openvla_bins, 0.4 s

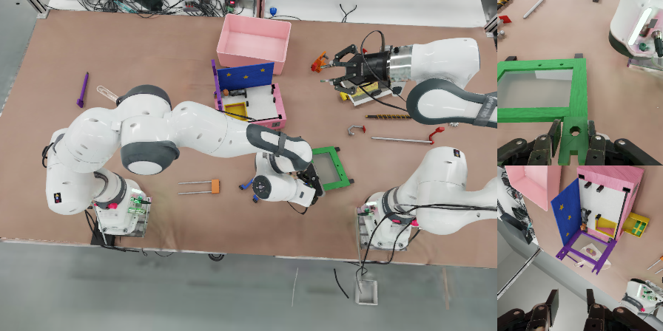R 230 -274 796, -82 -7 56, 10 96 26, 32. L 261 90 1043, 64 7 77, 28 91 -32, 30. Camera 1090, 1 -32 -95

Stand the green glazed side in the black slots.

128 128 128 128 128 128 97 124 127 122 126 120 131 1
